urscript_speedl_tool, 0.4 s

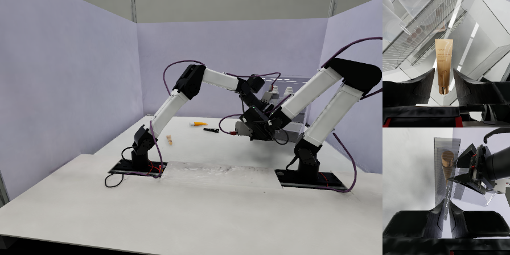R 347 299 853, 28 27 92, 5 -96 27, 8. L 356 302 957, 71 68 16, 23 -1 -97, 50. Camera 403, 0 32 95, 100 0 0

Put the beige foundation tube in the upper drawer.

speedl(in_tool([0.000, 0.000, 0.000, 0.00, 0.01, 0.00]), a=5) # right
rq_move(255) # right
speedl(in_tool([0.027, -0.003, -0.030, 0.00, 0.00, 0.00]), a=5) # left
rq_move(108) # left
